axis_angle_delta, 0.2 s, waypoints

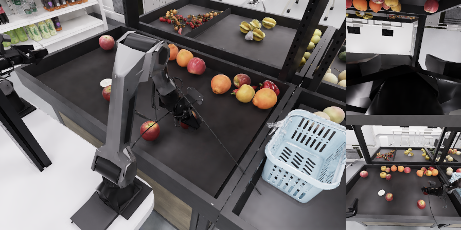R 391 -266 56, 56 3 -83, 21 96 17, 86. L 183 312 272, 99 8 -13, -9 99 -8, 86. Camera -153 -583 700, 57 42 -70, 58 -81 0

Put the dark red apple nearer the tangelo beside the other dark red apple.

right position: 0.9 0.3 -0.6; rotation: 0.50 -0.81 -0.32 0.8; gripper: 8.6
